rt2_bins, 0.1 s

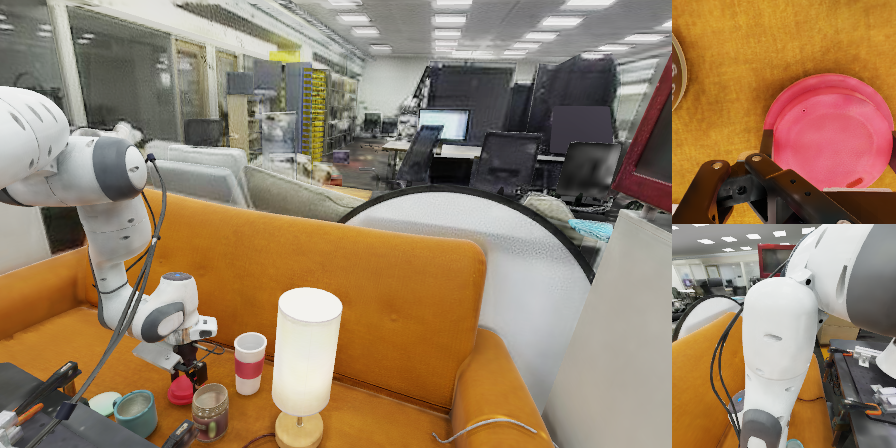R 475 199 29, -6 -2 -100, 5 100 -2, 80. Camera -42 -433 800, 87 35 -34, 40 -92 6

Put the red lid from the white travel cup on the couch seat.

0 128 128 128 128 128 128 138
